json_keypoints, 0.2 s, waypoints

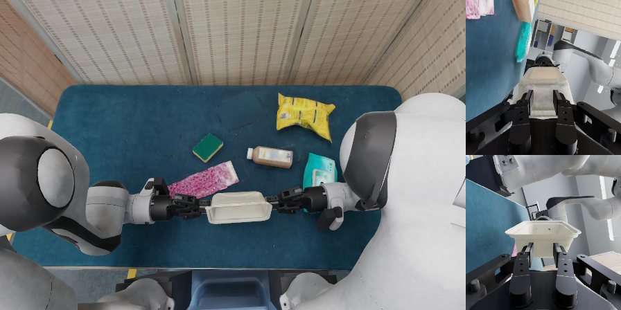R 264 -138 137, -5 100 1, 26 1 97, 30. L 261 46 135, -2 -100 1, 25 1 97, 30. Camera 125 -34 867, 38 0 -93, -4 -100 -1
{"right": {"points": [270.5, -258.1, 135.6, 257.4, -138.4, 112.4, 270.5, -138.1, 160.9]}, "left": {"points": [263.1, 166.4, 133.3, 267.4, 46.6, 159.1, 254.8, 46.2, 110.4]}}

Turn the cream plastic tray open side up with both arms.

{"right": {"points": [260.5, -252.7, 137.2, 248.2, -132.9, 114.2, 268.4, -132.5, 160.2]}, "left": {"points": [256.8, 165.2, 138.5, 268.4, 45.4, 161.7, 248.5, 45.0, 115.7]}}
